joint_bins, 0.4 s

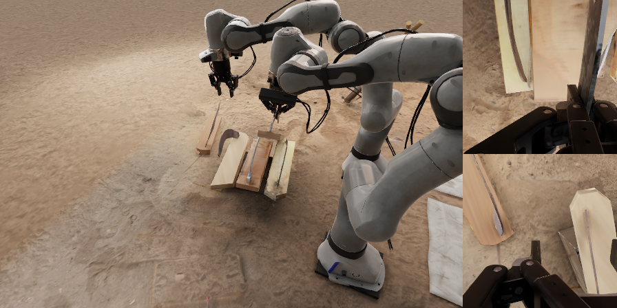R joints -13 27 31 -79 -12 95 -69, 641 -133 317, -13 0 -99, -99 6 13, 60. L joints 17 -33 -45 -134 -32 114 70, 368 -37 338, 6 -16 -99, 99 15 4, 4. Camera 110 861 943, 34 -67 -66, -89 -45 -1

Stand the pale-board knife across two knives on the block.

150 129 119 120 93 149 159 176 109 117 158 84 86 154 175 0
